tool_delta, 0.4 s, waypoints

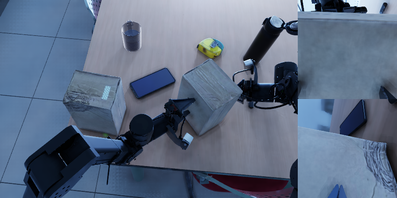R 253 643 362, -89 38 26, 42 90 13, 0. L 133 641 303, 85 -1 53, 1 100 1, 87. Camera 758, 1 89 46, 100 -1 0

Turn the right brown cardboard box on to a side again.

R500454501507496502500 L500469501500502476500
